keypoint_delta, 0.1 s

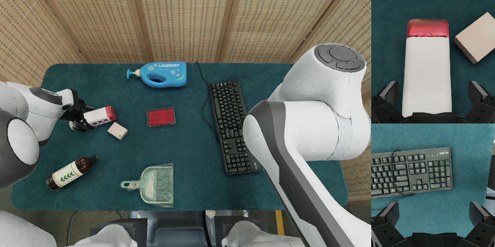R 224 561 188, 0 100 -3, 3 -3 -100, 85. L -410 811 348, 41 90 14, 34 -1 -94, 85. Camera 861, 0 93 37, 100 0 0

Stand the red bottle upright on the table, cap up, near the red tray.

L498513507498501501498500501
